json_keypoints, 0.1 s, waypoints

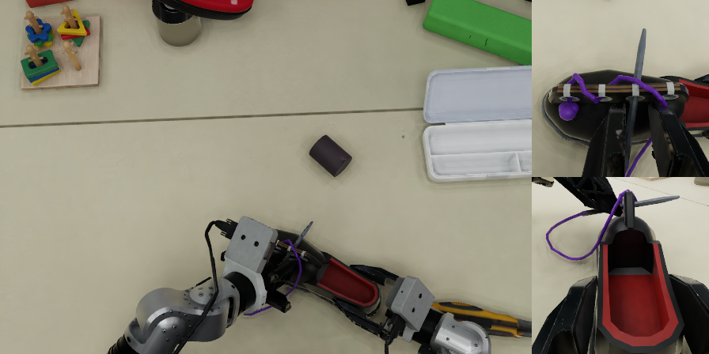R 247 -88 36, 51 84 -18, 85 -52 0, 49. L 281 -4 58, 51 -60 -62, -52 -79 34, 16. Camera 66 31 930, 36 -1 -93, -3 -100 0
{"right": {"points": [186.0, -188.5, 57.8, 218.2, -69.8, 36.5, 276.8, -105.5, 36.3]}, "left": {"points": [220.4, 67.6, 132.8, 271.7, -18.2, 64.1, 290.3, 10.1, 51.9]}}

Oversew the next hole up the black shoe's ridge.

{"right": {"points": [187.1, -190.0, 57.2, 238.6, -83.1, 35.1, 261.1, -97.2, 35.0]}, "left": {"points": [227.3, 68.8, 144.8, 280.3, -18.7, 79.2, 299.8, 10.6, 66.6]}}
